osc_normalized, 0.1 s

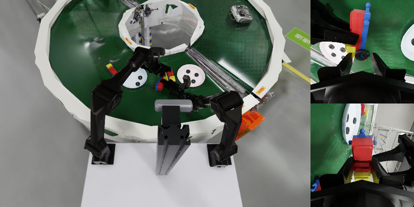R 382 -7 106, 66 72 -20, -1 28 96, 31. L 421 4 135, 26 -33 -91, 30 92 -25, 41. Camera -191 30 936, 47 0 -88, 3 -100 1

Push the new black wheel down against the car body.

[0.000, 0.000, 0.000, 0.000, 0.000, 0.000, 0.65, 0.000, 0.017, 0.045, 0.000, 0.000, 0.000, 0.01]
